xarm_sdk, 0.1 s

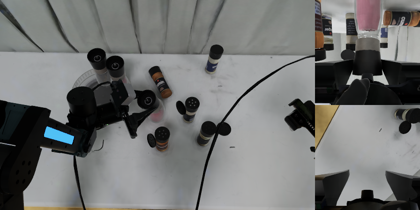R 301 -291 249, 24 -8 -97, 78 60 15, 69. L 449 38 120, 42 -89 -17, 90 43 -1, 53. Camera 149 1 719, 44 2 -90, 3 -100 -1
right.set_servo_cartesian([300.7, -290.7, 249.1, 171.3, 12.0, 125.8])
right.set_gripper_position(696)
left.set_servo_cartesian([449.4, 38.4, 120.0, -176.7, 80.1, 118.8])
left.set_gripper_position(536)

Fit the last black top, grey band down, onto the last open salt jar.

right.set_servo_cartesian([300.7, -290.7, 249.2, 171.3, 12.0, 125.8])
right.set_gripper_position(699)
left.set_servo_cartesian([452.5, 33.6, 117.9, -178.8, 80.1, 116.9])
left.set_gripper_position(323)
